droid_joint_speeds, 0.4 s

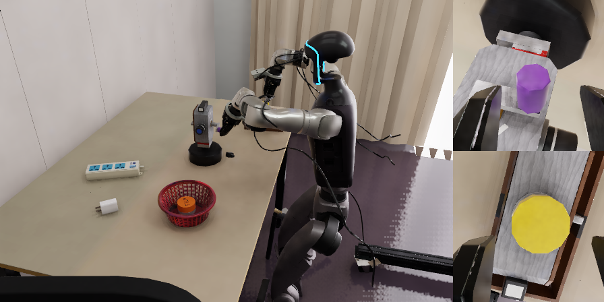R joints -81 -85 67 19 38 65 66, 297 -310 140, 23 12 -97, 45 -89 0, 53. L joints -105 49 -86 -5 16 -2 -58, 353 33 146, 52 -16 -84, -18 94 -29, 44. Camera -97 1120 756, 32 -80 -51, -93 -37 0

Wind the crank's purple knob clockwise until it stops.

[0.00, 0.00, 0.00, 0.00, 0.00, 0.00, 0.00, 0.34, 0.05, -0.07, -0.02, 0.11, 0.05, -0.03, 0.05, 0.46]
